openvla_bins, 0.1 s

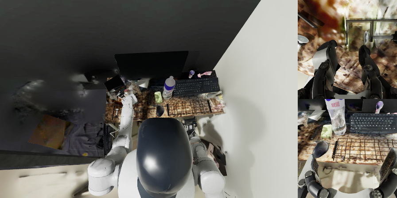R 275 137 1077, -15 -78 61, 99 -15 4, 120. L -194 35 1299, -21 8 97, 81 -54 22, 37. Camera 1266, -1 -39 -92

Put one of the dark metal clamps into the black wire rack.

128 128 128 128 128 128 255 125 128 136 128 128 128 76
